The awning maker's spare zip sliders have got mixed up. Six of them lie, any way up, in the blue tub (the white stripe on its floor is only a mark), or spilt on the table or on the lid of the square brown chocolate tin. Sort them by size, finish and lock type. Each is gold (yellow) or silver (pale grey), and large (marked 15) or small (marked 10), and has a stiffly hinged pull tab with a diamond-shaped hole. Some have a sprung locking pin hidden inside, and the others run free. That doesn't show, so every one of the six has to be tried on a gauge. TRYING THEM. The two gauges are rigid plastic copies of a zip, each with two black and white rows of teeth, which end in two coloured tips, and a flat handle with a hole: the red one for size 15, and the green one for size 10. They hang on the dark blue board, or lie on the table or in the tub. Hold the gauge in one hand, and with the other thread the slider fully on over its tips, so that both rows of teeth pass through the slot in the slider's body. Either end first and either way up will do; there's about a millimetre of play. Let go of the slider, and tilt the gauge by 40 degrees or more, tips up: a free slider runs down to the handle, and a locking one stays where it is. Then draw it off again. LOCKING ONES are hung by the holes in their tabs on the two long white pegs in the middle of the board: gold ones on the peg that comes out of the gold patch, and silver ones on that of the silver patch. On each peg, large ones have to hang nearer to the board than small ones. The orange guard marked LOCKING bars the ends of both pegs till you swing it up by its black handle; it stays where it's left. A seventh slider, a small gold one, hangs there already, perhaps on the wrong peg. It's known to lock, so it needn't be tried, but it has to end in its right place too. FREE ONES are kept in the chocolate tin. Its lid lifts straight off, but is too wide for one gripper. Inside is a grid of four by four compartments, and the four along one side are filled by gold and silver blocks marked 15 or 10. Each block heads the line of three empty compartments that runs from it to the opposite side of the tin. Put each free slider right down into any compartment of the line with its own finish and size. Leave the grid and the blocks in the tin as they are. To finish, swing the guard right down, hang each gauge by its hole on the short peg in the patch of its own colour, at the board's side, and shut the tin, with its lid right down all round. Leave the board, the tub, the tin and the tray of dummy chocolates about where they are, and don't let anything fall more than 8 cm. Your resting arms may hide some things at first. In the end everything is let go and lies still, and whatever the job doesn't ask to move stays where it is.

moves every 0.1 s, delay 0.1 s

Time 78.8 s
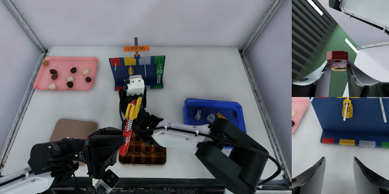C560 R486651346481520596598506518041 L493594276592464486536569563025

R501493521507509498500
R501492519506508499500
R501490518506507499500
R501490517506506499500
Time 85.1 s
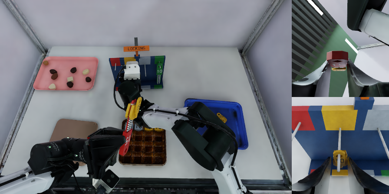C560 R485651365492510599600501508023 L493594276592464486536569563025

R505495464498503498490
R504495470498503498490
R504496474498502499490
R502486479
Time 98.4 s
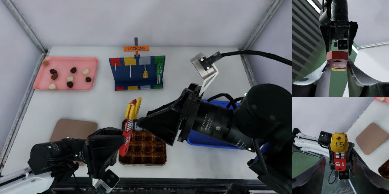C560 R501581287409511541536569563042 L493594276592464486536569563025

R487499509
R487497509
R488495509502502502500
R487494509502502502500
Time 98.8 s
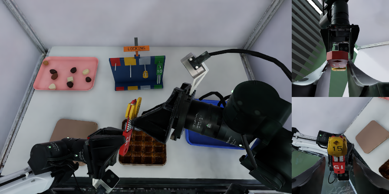C560 R498583288409513540537569562042 L493594276592464486536569563025

R489494509502502502500
R491494508502502502500
R494494507503502503500
R495493506503502503500
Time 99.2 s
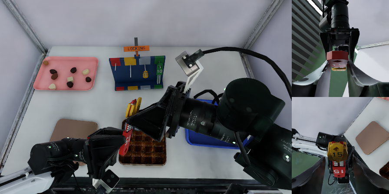C560 R496583289409513540537569562042 L493594276592464486536569563025

R496494505502502502500
R496496505502502502500
R496497504
R497498504
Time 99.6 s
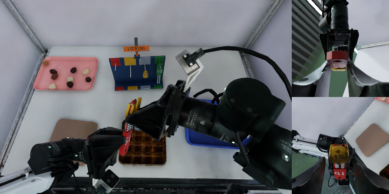C560 R496582290409511541537569563042 L493594276592464486536569563025

R498499502
hold
hold
hold
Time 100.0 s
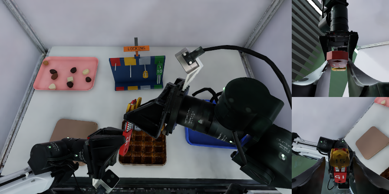C560 R495581291410510542537568563042 L493594276592464486536569563025

hold
R500502499499500499460
R500502499499500499460
R500501500499500499471
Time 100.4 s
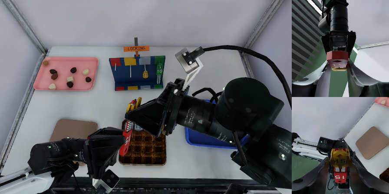C560 R495581291410509542537568563030 L493594276592464486536569563025

R501501500499500499471
R501501499499500499471
R502496504500500500507
R504490509500501501500
R507483516
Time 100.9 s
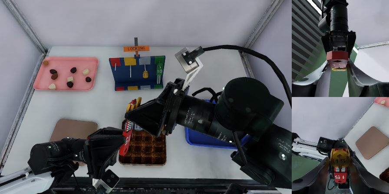C560 R495581291410510542537568563031 L493594277592464486536568563025

R509477521
R510476522
R508478519 L501501499
R506487511499497499500 L501501499
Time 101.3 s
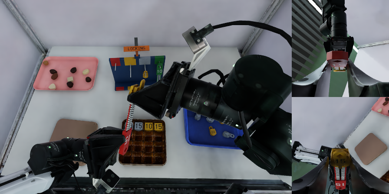C560 R497573298411508545538568562031 L493594277592464486536568563025

R505493506499496498500
R504497503499497498500
R504497502499497498500
R505496503500499498490
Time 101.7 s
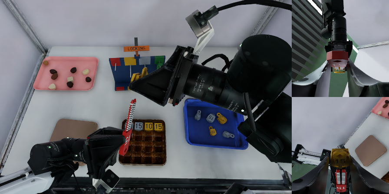C560 R498569301411508544537569562031 L493594276592464486536568563025

R505496505
R505501510502503496490
R504507514504506493490
R502521521506511490490
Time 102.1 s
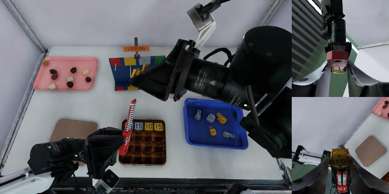C560 R498568302411509545538569562031 L493594276592464486536568563025

R501532528508515488490
R501531525507514489490
R498541527507515488490
R498542529508515489490
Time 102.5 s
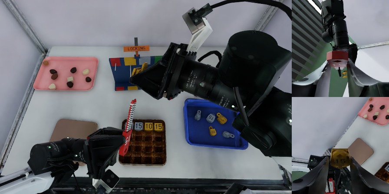C560 R498574308417514554550563560031 L493594276592464486536568563025

R496546531509516489490
R498534526508513491490
R498531527509513492490
R498530527510513493490
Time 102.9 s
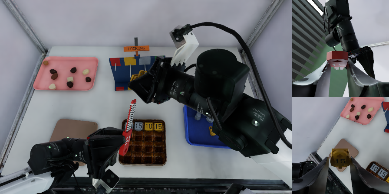C560 R496587314426521564563555555031 L493594276592464486536568563025

R497538528511514492490
R498534523509511492490
R498534524509512492490
R499531525510512493490
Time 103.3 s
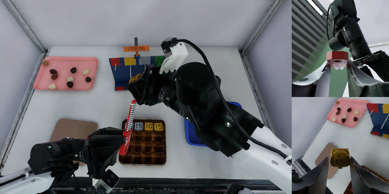C560 R494598319435523572572546551031 L493594276592464486536569563025

R497535527511514493490
R498531522508511493490
R499533523508512493490
R500531523509512493490
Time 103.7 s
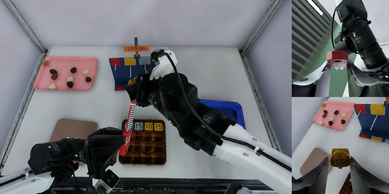C560 R492608325444524579580538546031 L493594276592464486536569563025

R499535525510513493490
R499532520508511493490
R500533520508511493490
R501531521509512493490
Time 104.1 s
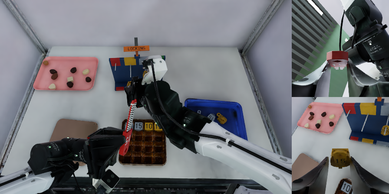C560 R490619331453523585587530540031 L493594276592464486536569563025

R500534524510514493490
R502531519508512493490
R503533519508512492490
R504530520508513493490
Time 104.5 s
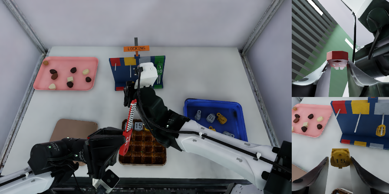C560 R488630336463521590592522532031 L493594276592464486536569563025

R502532524510514492490
R503529519507512493490
R502526521508513492490
R502517523510514493490
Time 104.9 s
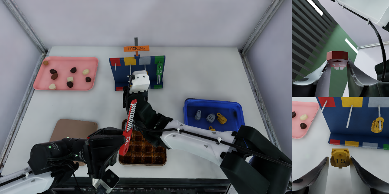C560 R487643342474521594596512524031 L493594276592464486536569563025

R499513526511514494490
R500510521509512495490
R503503520507509496490
R504493521507507498490
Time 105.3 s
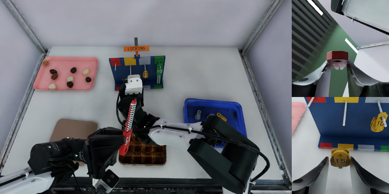C560 R486651348485517597599503514031 L493594276592464486536569563025

R503489522506506499490
R505493522505505499490
R508498519503505498490
R511501518502505497490
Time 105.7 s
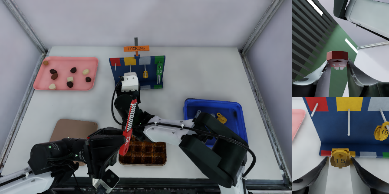C560 R483650352488512598599503512031 L493594276592464486536569563025

R511500518502504497490
R509499517502504498490
R509499516502504498490
R508499514502503498490
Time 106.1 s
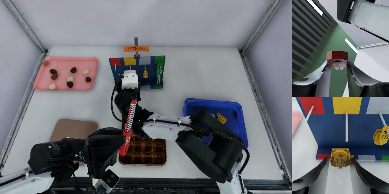C560 R483651355490512599599502510031 L493594276592464486536569563025

R509499511502503498490
R509499509502503498490
R509498508502503499490
R509497508502503499490
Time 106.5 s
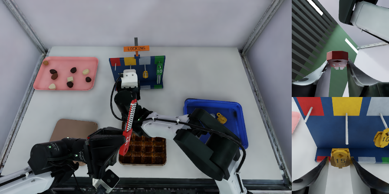C560 R483651357490511599600501510031 L493594276592464486536569563025

R509497508501503499490
R509497507501503499490
R508497507
R506499504
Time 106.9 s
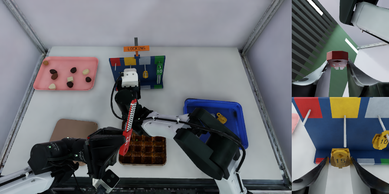C560 R484651358492511599600501508031 L493594276592464486536569563025

R503500501
hold
hold
hold
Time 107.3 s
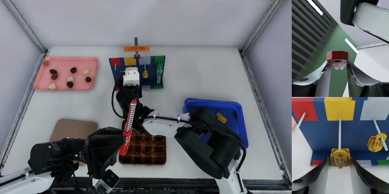C560 R486650359493510599600500507031 L493594276592464486536569563025

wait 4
R499502501
R499503503
R499503503
R499502503
R499499503
R499497503
R499497502
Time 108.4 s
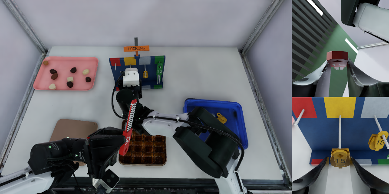C560 R486652359493511599600500507031 L493594276592464486536569563025

R500499502
hold
hold
hold
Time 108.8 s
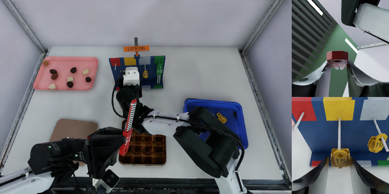C560 R486651360494510599600500506031 L493594276592464486536569563025

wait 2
R499500502
R498500504501500500490
R498500504
R499500503
hold
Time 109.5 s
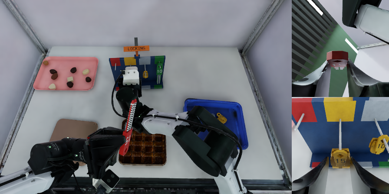C560 R485651361494510599600501506031 L493594276592464486536569563025

hold
hold
R500499502
R500499504
